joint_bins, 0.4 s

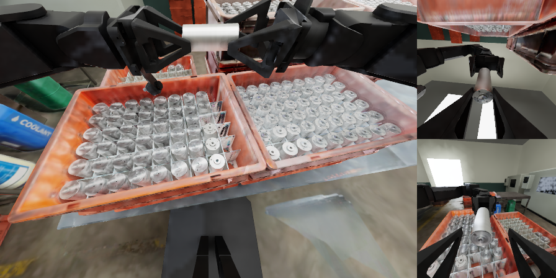R joints -85 50 86 -113 -88 26 1, 468 -18 358, 2 100 1, 100 -2 0, 83. L joints 87 -56 -90 110 -93 37 -2, 463 64 352, -1 -100 0, 100 -1 0, 34. Torso joints 80. Base. Camera 218 25 444, 50 0 -87, 0 -100 0

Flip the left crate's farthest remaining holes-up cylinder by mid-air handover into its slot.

128 128 129 127 129 128 128 215 128 128 128 128 128 128 128 46 128 128 128 128
